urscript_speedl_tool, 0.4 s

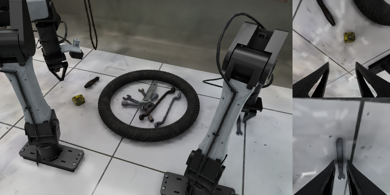R 346 626 597, -1 100 -1, 96 1 -28, 29. L -329 505 717, 0 100 -1, 48 0 -88, 64. Camera 641, 0 66 75, 100 0 0

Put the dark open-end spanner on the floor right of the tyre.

speedl(in_tool([-0.005, -0.023, -0.169, 0.01, -0.01, -0.06]), a=5) # right
rq_move(180) # right
speedl(in_tool([0.000, 0.000, 0.000, 0.00, 0.00, 0.00]), a=5) # left
rq_move(90) # left
